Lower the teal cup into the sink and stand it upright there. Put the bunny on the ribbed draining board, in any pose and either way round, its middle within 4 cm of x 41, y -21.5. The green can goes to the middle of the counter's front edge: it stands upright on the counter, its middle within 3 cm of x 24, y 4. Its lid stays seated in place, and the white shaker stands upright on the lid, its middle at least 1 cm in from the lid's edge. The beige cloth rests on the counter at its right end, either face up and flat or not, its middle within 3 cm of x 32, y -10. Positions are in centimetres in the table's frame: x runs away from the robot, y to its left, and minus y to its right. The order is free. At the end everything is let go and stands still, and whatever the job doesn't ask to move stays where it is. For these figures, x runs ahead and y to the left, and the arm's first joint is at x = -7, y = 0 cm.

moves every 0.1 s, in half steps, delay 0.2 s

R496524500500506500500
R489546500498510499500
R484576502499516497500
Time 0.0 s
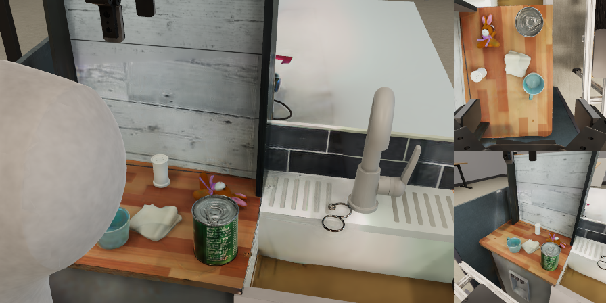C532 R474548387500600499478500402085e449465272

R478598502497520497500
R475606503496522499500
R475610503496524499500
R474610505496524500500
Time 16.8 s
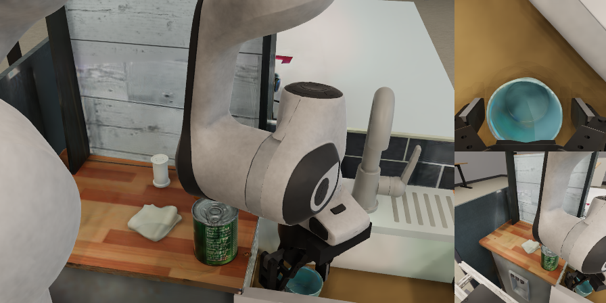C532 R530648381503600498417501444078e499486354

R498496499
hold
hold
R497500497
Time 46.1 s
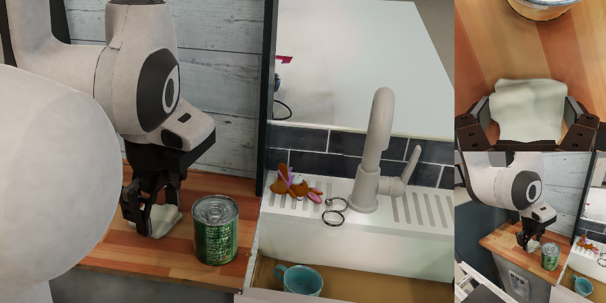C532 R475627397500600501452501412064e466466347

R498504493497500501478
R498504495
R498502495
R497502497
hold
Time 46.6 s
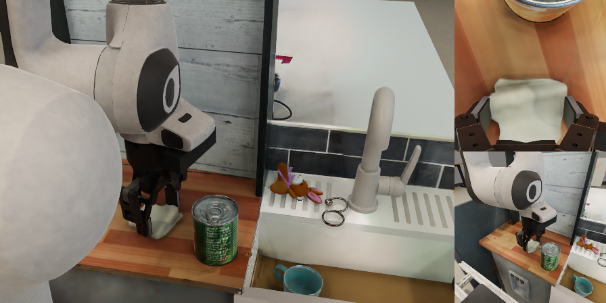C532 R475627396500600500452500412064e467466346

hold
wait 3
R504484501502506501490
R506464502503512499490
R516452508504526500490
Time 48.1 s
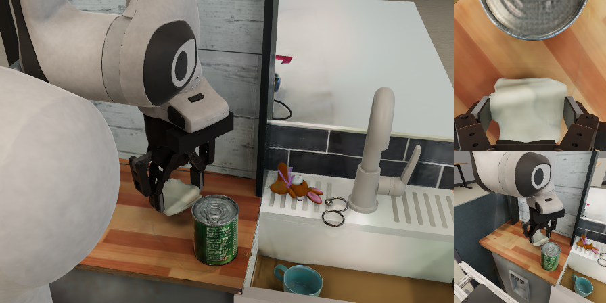C532 R484618400501600503424503436064e466462339

R554512506497534503490
R544524502497528503490
R542532503495526502490
R535532505495522502490
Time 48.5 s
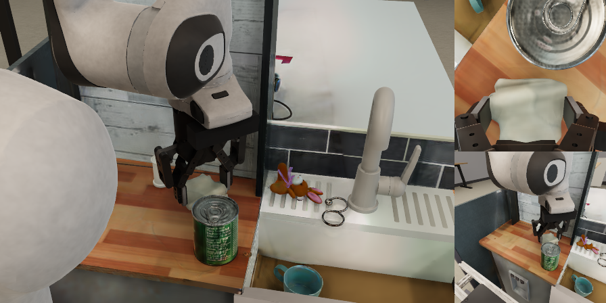C532 R493617400501600502412502452064e468463338

R527534508497518503490
R522534511497512501490
R517532511497510501490
R515530512500508500490
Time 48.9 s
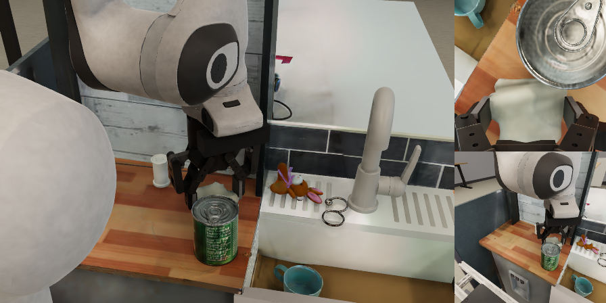C532 R497620399500600500408500460064e470464341

R514530514500508500490
R513530516503506499490
R513526516503506499490
R512524518503506499490
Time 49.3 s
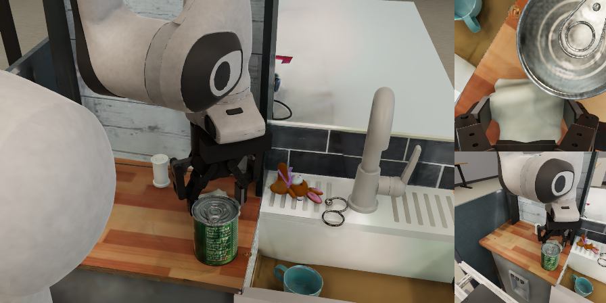C532 R498622398499600498408499461064e471466344

R511522517
R511518517504504500490
R511516517505504498490
R511514517
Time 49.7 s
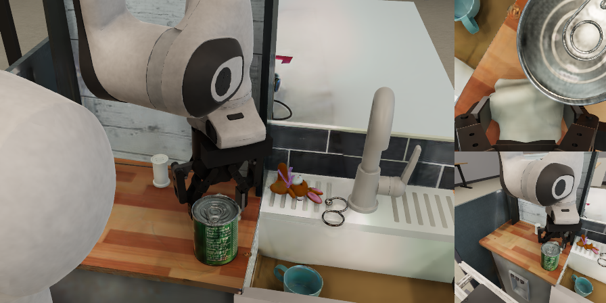C532 R498624398499600498408498462064e472467345

R509514516
R507512516
R507512516
R506512513
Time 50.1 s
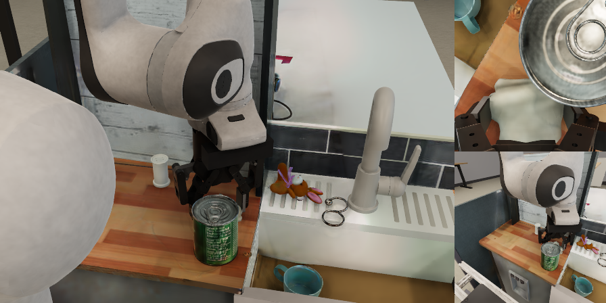C532 R498625398499600498407499462064e472467346

R504510512
R501506509
R500502506
R499498502
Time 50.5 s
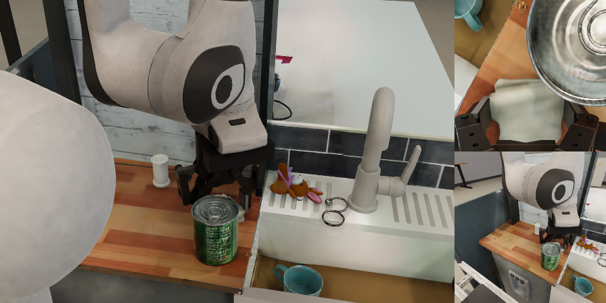C532 R499626400500600500407500464064e473468348

R501496498
R501496496
R501496496
R501496496
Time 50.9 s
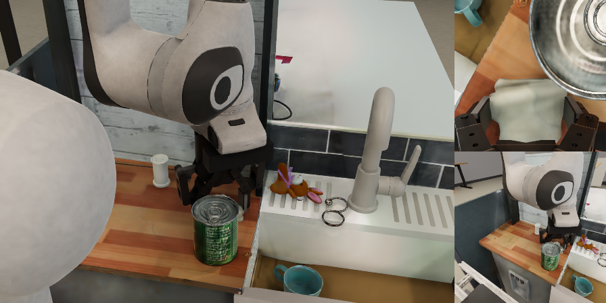C532 R499627401500600500407500463064e473469349

R501496496
R501496496
R500496496
R499496497
R499496497
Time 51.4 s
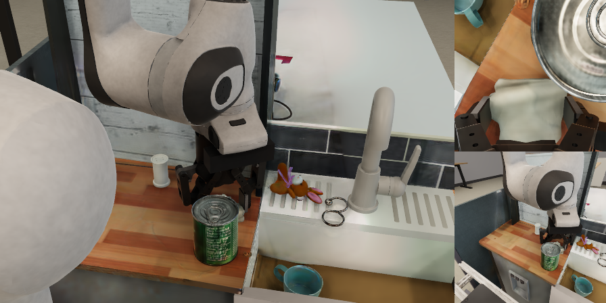C532 R499627400500600500407500463064e473469349

R499496497
R499496497
R499496497
R499496497
R499496497
R499496497500500500516
R499496497500500500516
R499496497500500500516
R499496497500500500510
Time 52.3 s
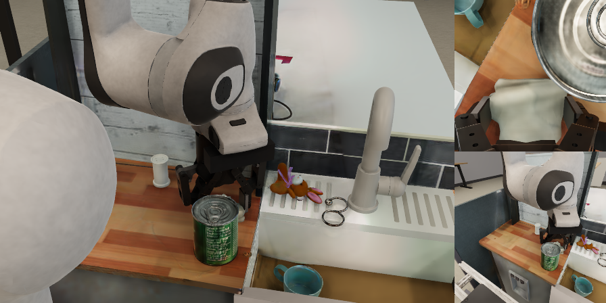C532 R499627400500600500407500463067e473469349

hold
hold
hold
hold
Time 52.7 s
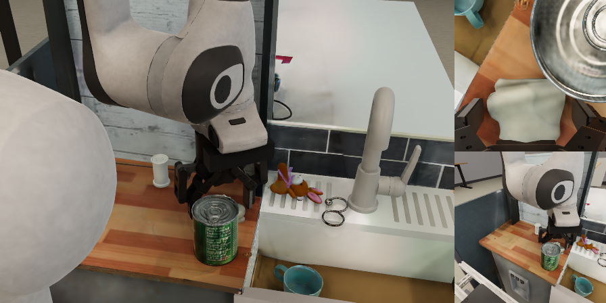C532 R499626400500600500407500463080e472468348

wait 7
R496482499
R495464496
R482434485499496502500
R472410472499494504500
R471394448499490502500
R474386428500488500500
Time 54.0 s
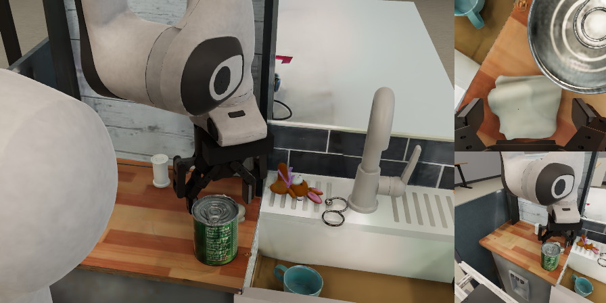C532 R498621400499600499407499462080e470465341

R491408424501486498505
R502432428501488498505
R512458440501488498505
R516474453499490497500
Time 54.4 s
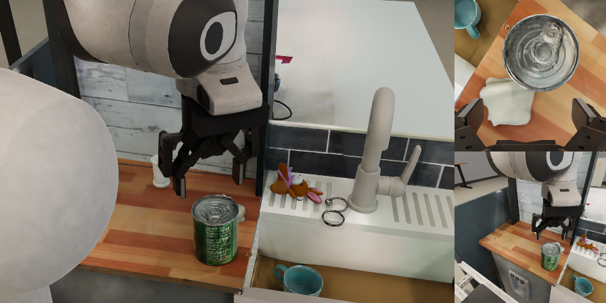C532 R495607391498600500409498458084e464458325

R520484465500492496500
R520488471500494496500
R519490473500494496500
R517488472500494496500
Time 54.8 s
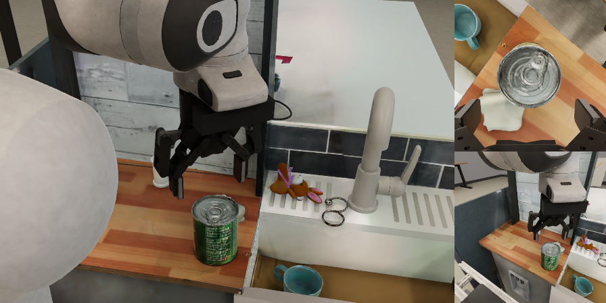C532 R495604386498600500411498455085e462457317

R517488472500494496500
R517486472500494496500
R518488477499494497500
R515488482
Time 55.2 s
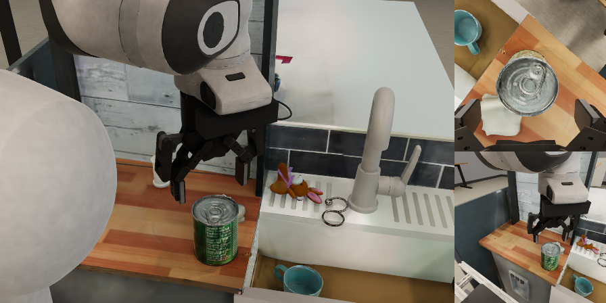C532 R496604384498600500412499453085e462456314

R513490488
R514492491
R514494492
R513494490
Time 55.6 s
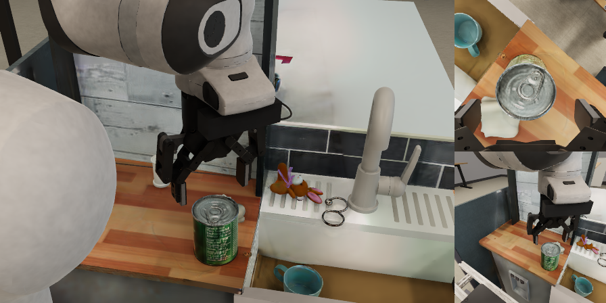C532 R496603382498600500412498452085e461456312

R512494492
R508494495
R503496499
hold
